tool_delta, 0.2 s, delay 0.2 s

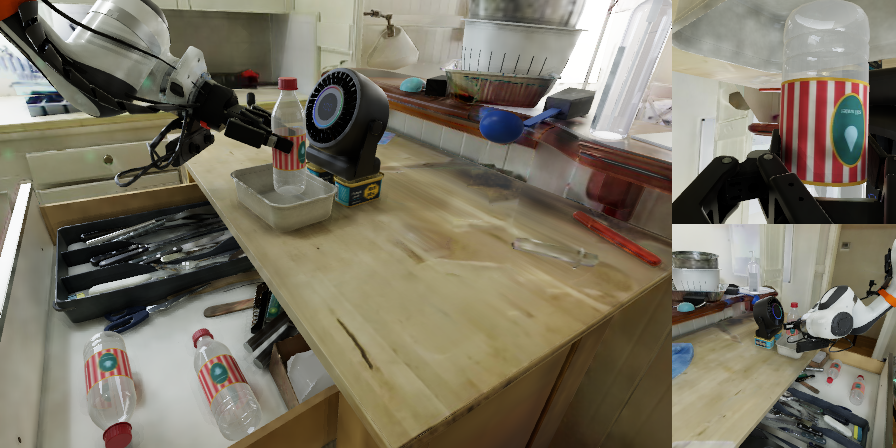R -70 188 646, 92 37 -10, 10 1 99, 58. Camera 312, 2 47 88, 100 -4 0

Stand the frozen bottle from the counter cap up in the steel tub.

R518502508500500501461
